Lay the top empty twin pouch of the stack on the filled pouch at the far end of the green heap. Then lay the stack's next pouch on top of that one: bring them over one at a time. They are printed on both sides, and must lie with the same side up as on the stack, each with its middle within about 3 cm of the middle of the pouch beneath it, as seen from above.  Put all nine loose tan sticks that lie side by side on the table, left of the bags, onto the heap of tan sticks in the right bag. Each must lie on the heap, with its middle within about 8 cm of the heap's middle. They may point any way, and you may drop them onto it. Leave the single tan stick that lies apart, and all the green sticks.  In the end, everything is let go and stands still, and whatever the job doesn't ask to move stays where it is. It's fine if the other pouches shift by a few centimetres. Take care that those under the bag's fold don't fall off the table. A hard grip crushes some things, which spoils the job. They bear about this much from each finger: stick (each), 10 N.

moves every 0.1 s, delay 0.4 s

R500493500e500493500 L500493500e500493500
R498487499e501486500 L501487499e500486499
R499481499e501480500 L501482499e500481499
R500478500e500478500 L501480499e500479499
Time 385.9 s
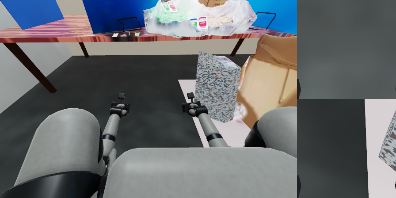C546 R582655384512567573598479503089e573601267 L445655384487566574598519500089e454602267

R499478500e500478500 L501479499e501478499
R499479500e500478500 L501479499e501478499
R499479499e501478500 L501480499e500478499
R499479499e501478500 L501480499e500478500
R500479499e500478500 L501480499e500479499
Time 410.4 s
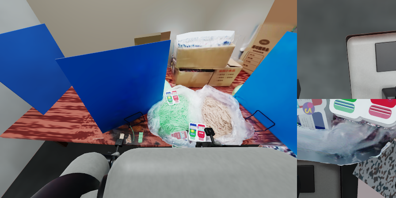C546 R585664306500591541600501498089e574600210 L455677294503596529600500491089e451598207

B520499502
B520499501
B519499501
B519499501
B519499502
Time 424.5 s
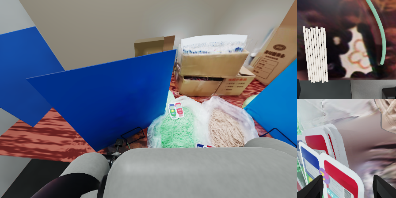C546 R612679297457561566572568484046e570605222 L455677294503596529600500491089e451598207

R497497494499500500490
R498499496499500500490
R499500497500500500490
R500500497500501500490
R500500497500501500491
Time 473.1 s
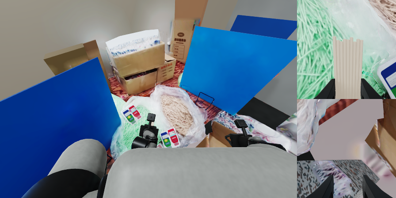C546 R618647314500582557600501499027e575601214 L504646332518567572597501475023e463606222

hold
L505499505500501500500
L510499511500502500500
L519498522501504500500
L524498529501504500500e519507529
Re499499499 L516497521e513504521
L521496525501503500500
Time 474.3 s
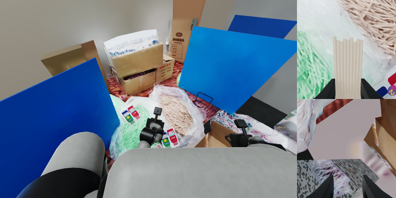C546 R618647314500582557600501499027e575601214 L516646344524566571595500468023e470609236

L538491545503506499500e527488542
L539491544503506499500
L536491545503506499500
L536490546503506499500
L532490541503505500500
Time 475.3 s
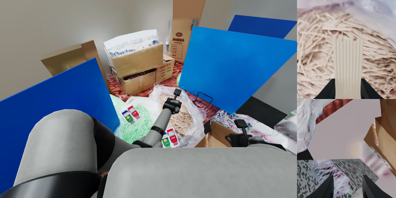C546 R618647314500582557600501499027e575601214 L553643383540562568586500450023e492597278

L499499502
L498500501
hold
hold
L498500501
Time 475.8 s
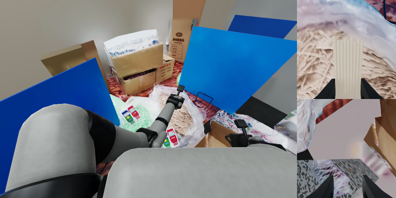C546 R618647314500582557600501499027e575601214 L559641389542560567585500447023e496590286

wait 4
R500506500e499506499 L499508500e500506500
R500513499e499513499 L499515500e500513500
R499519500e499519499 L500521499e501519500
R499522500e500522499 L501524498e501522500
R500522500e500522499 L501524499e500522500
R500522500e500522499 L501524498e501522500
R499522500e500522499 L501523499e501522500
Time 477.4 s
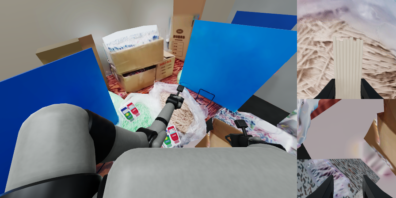C546 R618647314500582557600501499027e575601214 L558642390542561568585501447023e496590287

R500522500e500522499 L501522499e501522500
R500522500e500522499 L501522500e501522500
R500523500e500522499 L501522500e501522500
R499523500e500522499 L501521500e500522500
R499522500e500522499 L502521500e500522500
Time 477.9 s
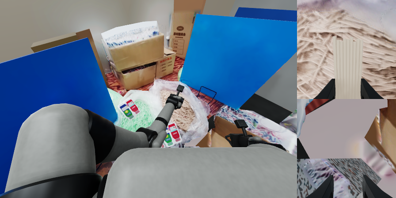C546 R618647314500582557600501499027e575601214 L558642390542561568585501447023e496590287

R500522500e500522499 L502521500e501522500
R499517500e500516499 L502515499e501516500
R499510500e500510499 L502509499e501510500
R500505500e500505499 L502504499e501505500
R501504500e500505499 L502503500e500505501
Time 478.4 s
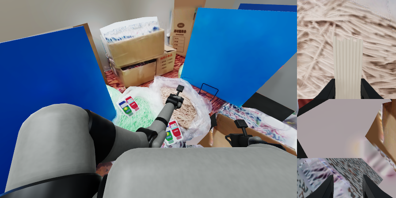C546 R618647314500582557600501499027e575600214 L558642390542561568585501447023e496589287

R501504499e500505499 L502503499e500505501
R500506499e500505499 L501504499e501506500
R499505500e500504499 L501505499e501504500
R500504500e500504499 L501505499e501504500
R500504499e500505499 L502503499e501505500
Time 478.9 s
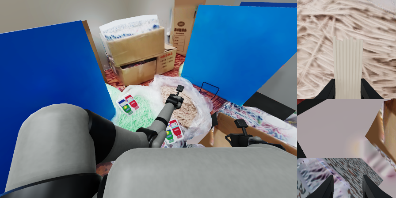C546 R619647314500582557600500499027e575600214 L558642390542560568585501447023e496589287

R500505499e500506498 L503503499e500506500
R499506499e500506499 L503505498e500506500
R499505499e500505499 L502504499e500505500
R500505499e501505499 L502503499e500506500
R499506500e501505499 L502504499e500506500
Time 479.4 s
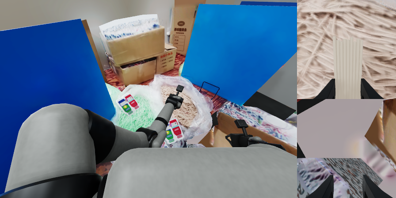C546 R619647314501582557600500499027e575601214 L557642390542560568585501447023e496590287

R499504500e500503499 L502503498e500504500
R499502499e500503499 L502501499e500503500
R499502499e501502499 Le500503500
R499502500e501502499 L502501499e500503500
R500503499e501503499 L502500499e500503500
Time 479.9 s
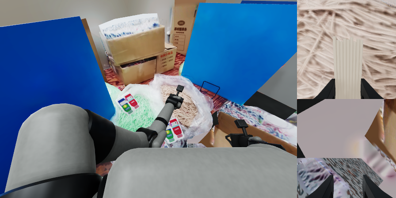C546 R619647314501582557600500499027e575601214 L558642390542560568585501447023e496590287

R500502499 L502500499
hold
hold
R500502499
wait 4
L500502499
L500502499
L500502500
L499502500
L499501501
hold
L499501500500499500515
L500501500500500500515
L499501499500500500514
L499500499500500500506
L498500498500500500506
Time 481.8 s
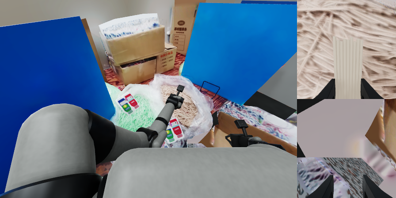C546 R619647314500582557600500499027e575601214 L558642390542560568584501446026e496590287

L497499497
L493493491
L487488486
L482488481
L480490478498500503500
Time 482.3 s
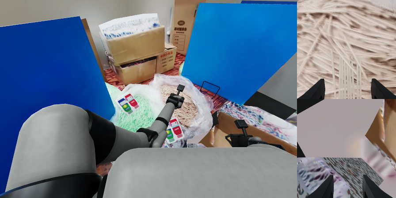C546 R619647314500582557600500499027e575601214 L559641390543560568585500447043e496590286

L482488478
L482485480
L484488482
L486493484
L490502489
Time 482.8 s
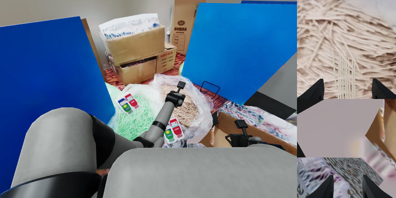C546 R619647314500582557600500499027e575601214 L555628383544560568584499446045e492596279

L494507494
L495509496
L495509497
L496508497
L496508497
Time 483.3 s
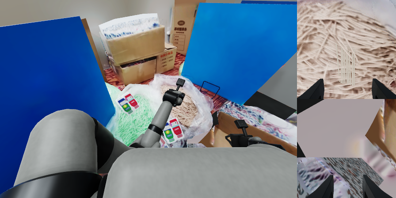C546 R619647314500582557600500499027e575601214 L551620378543560568584499446045e488599275

L497506498
L498504499
L499502499
hold
hold
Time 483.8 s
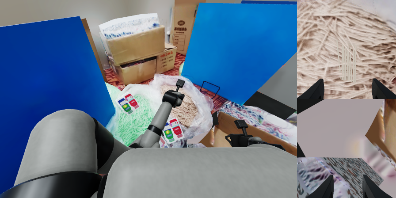C546 R619647314500582557600500499027e575601214 L550621377543560567584500446045e487600275

hold
hold
hold
hold
hold
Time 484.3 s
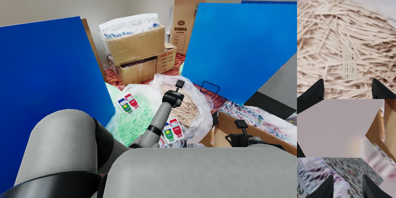C546 R619647314500582557600500499027e575601214 L550622377542561567584500446045e487600275

hold
hold
hold
hold
hold
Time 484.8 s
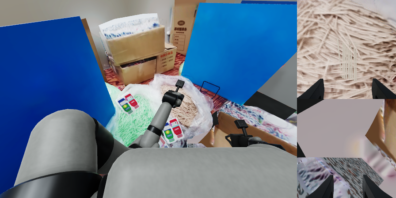C546 R619647314500582557600500499027e575601214 L550622377542561567584501446045e487600275

hold
hold
hold
hold
hold
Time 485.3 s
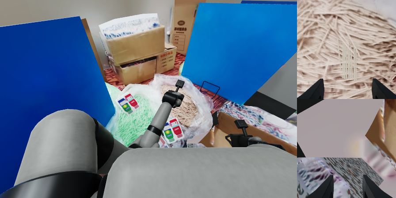C546 R619647314500582557600500499027e575601214 L550622377542561567584501446045e487600275

done
